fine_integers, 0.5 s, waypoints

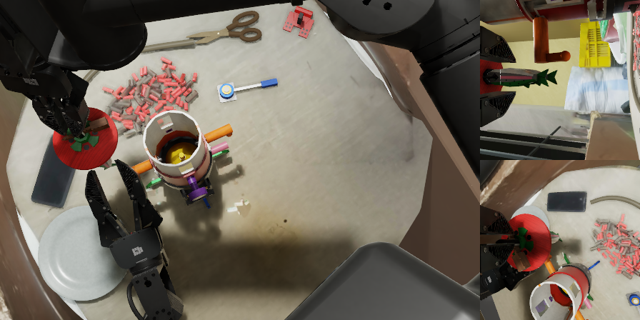R 480 80 335, -17 18 -97, -71 -70 -1, 12. L 439 93 207, 96 -24 17, 24 97 0, 40. Camera 182 20 1005, 17 -13 -98, -61 -79 0
47971,8039,33525,-27845,11661,3483,1198,43909,9320,20747,1673,13904,-2046,4003

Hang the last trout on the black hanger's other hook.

47947,8043,34866,-27851,11656,3491,0,37685,11843,22165,2673,14879,-2812,4132
